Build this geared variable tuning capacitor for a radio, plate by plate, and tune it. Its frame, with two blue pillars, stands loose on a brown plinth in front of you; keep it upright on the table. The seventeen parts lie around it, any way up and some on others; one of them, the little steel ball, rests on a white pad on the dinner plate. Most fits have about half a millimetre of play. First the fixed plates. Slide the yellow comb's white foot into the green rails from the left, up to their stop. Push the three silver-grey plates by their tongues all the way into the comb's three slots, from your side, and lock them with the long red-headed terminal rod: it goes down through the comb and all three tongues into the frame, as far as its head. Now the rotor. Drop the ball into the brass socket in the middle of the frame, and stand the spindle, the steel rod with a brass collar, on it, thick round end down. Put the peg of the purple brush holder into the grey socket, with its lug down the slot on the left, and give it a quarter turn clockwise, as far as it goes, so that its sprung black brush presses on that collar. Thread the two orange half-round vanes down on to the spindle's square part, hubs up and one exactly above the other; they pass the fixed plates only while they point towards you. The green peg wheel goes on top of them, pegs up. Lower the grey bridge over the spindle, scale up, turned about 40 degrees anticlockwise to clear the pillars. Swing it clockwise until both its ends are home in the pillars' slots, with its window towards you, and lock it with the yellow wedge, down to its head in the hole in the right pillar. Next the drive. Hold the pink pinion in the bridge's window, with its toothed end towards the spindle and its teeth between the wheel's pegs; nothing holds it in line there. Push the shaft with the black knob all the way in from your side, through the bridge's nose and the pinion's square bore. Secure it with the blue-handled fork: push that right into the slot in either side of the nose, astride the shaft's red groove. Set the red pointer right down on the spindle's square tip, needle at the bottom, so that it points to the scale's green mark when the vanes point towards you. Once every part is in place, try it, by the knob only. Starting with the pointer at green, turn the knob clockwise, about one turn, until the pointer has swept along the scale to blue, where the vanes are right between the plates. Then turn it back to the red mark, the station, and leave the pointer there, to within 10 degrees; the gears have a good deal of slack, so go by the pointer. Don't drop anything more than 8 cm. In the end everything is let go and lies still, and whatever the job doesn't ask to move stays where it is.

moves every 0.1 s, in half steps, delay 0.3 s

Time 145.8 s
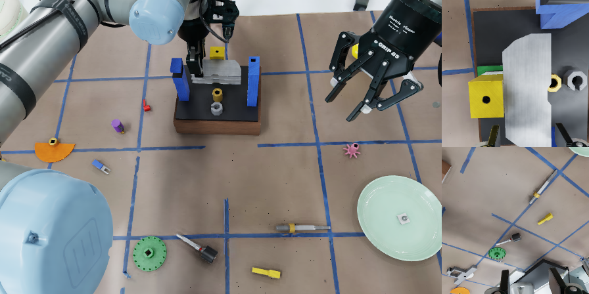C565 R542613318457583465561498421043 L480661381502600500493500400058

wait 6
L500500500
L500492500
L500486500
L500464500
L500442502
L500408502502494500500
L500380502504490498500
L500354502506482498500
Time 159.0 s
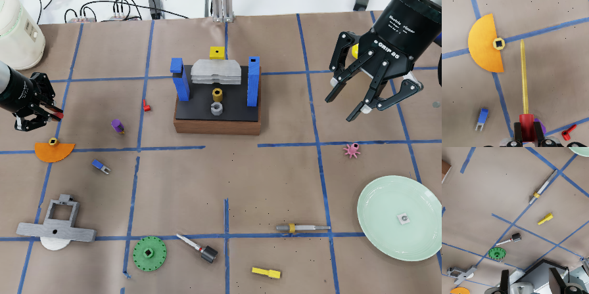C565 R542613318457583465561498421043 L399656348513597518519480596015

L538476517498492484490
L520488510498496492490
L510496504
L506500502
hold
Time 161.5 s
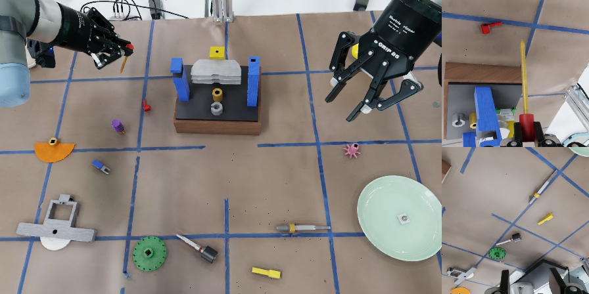C565 R542613318457583465561498421043 L444638380550578537473474593015

L685448528487492444490
L660456515487496450490
L632464505487498460490
L596474500491500470490
L562484499494500480490
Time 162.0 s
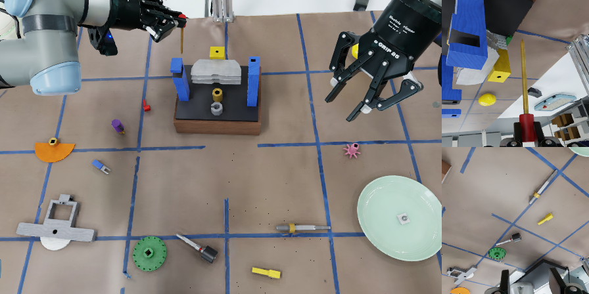C565 R542613318457583465561498421043 L475630390569560540458489590015

L536490499496500488490
L518494500498500494490
L508498500
L504498500
hold
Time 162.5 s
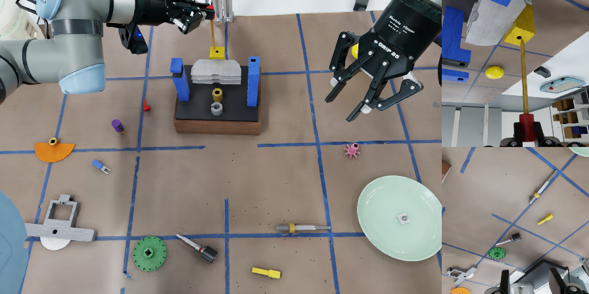C565 R542613318457583465561498421043 L489626390577551538456500590015

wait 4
L500506500
L500512500
L500520500
L500526500
L500532498
L500534498
L500536498
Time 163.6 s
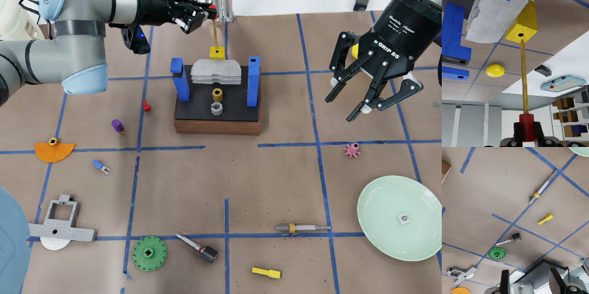C565 R542613318457583465561498421043 L490626390578550538456500590015

L500536498
L500536498
L500536498
L500536498
L500536500
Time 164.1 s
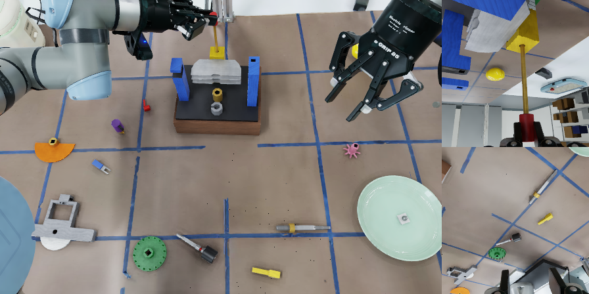C565 R542613318457583465561498421043 L490631390578550538456500590015

L500536500
L500536500
L500536498
L500536498
L500536498
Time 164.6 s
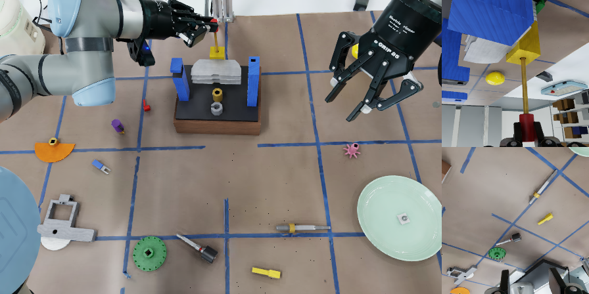C565 R542613318457583465561498421043 L490636390578550538456500590015

L500536498
L500536498
L498536498
L498536498
L498534498
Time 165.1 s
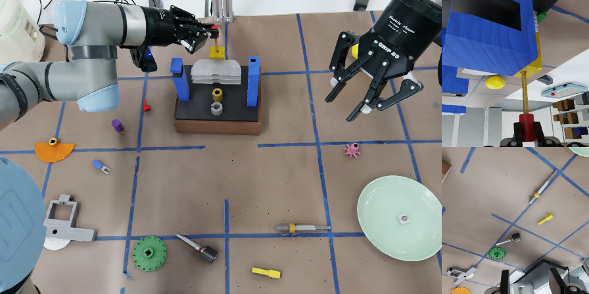C565 R542613318457583465561498421043 L490641390578550538456500590015

L498528500
L498526500
L498524500
L498524500
L498520498
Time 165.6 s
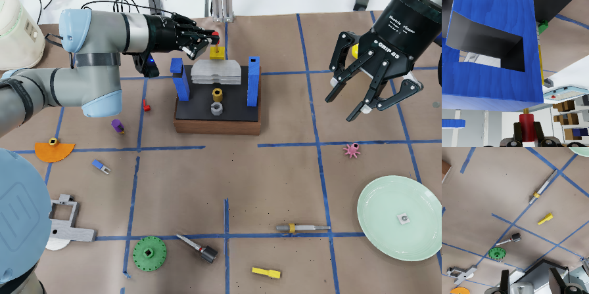C565 R542613318457583465561498421043 L490645390578550538456500590015

L498518498
L500518498
L498518498
L498518500
L498516500
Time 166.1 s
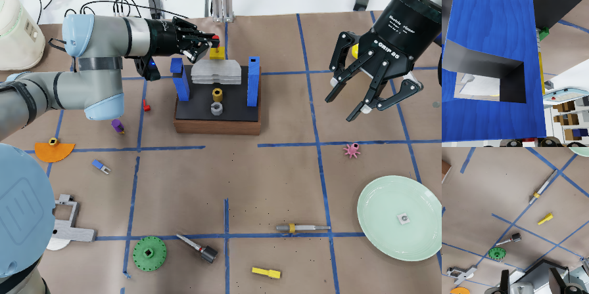C565 R542613318457583465561498421043 L490648390578550538456500590015

L498514500
L498514498
L498512498
L498512498
L498512498
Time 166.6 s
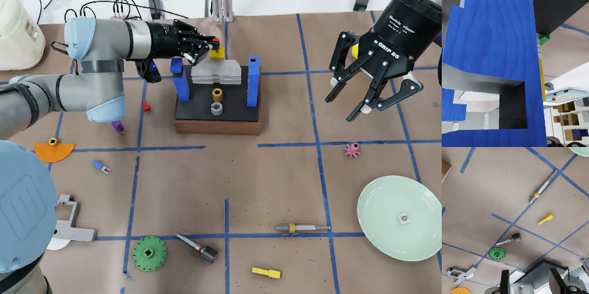C565 R542613318457583465561498421043 L490650390578550538456500590015

L498512500
L500512500
L500510500
L500510500
L498510498
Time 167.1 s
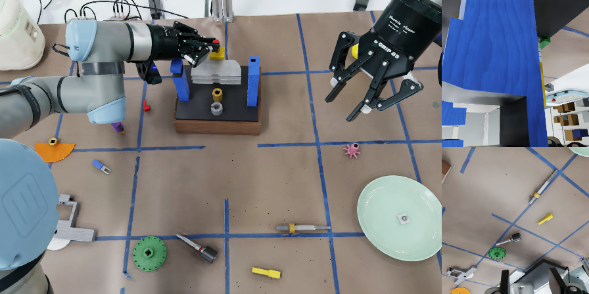C565 R542613318457583465561498421043 L490652390578550538456500590015

L498512498
L498512498
L498512498
L498510500
L498508500
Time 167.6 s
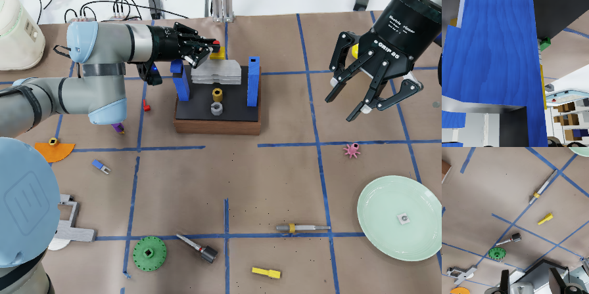C565 R542613318457583465561498421043 L490652390578550538456500590015

L498508500
L498506500
L498506500
L498506500
L498506500
L498506500
L498506500498500502514
L498506500498500502512
L498504500498500502512
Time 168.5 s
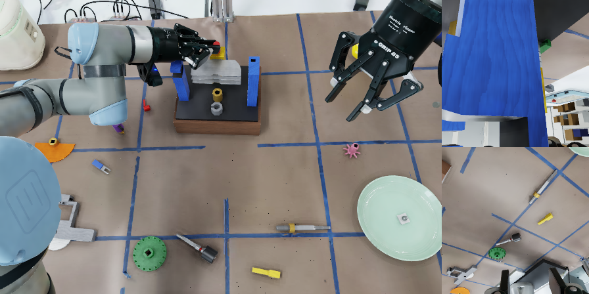C565 R542613318457583465561498421043 L490653390578550538456500590015

L498504498498500502512
L494498496498500500509
L488492492
L470478485
L451466475
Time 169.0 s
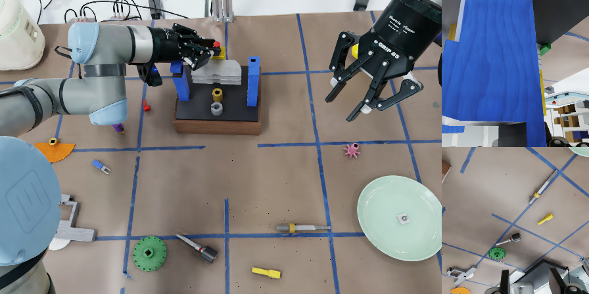C565 R542613318457583465561498421043 L490654390578551537456500590028

L427448460496500510500
L405434444490500520500
L386418428485500534500
L374410417479500546500
L401428430483500538500
